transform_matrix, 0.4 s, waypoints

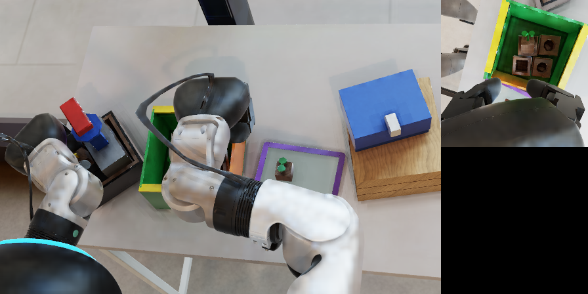R 337 26 122, -13 17 -98, 95 30 -8, 31, tips -21 68 129, -22 106 124, -51 43 53. L 337 240 59, 16 -21 -97, 79 62 0, 21, tips 19 68 125, 15 91 124, 47 33 51. Camera 1 -199 854, 40 25 -88, 12 -97 -23
right matrix: -0.281 0.950 -0.133 0.337 0.938 0.301 0.171 0.026 0.203 -0.077 -0.976 0.122; gripper: 0.031; thumb: -0.021 0.068 0.129; index: -0.022 0.106 0.124; middle: -0.051 0.043 0.053
left matrix: -0.598 0.786 0.156 0.337 0.759 0.618 -0.206 0.240 -0.258 -0.005 -0.966 0.059; gripper: 0.021; thumb: 0.019 0.068 0.125; index: 0.015 0.091 0.124; middle: 0.047 0.033 0.051

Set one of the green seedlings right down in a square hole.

right matrix: -0.269 0.954 -0.134 0.337 0.943 0.289 0.166 0.080 0.197 -0.081 -0.977 0.102; gripper: 0.028
left matrix: -0.603 0.784 0.148 0.335 0.754 0.620 -0.218 0.239 -0.263 -0.020 -0.965 0.032; gripper: 0.016; thumb: 0.019 0.067 0.125; index: 0.015 0.092 0.124
